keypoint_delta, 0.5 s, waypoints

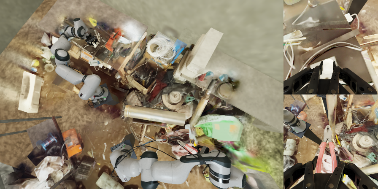R 395 978 -312, -40 90 15, 59 13 80, 59. L -609 1373 844, 14 97 -20, -83 0 -56, 32. Camera 1394, 0 99 14, 100 0 0

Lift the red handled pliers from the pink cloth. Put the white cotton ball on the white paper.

R502499499523505531476495467 L500499498525500519472500483
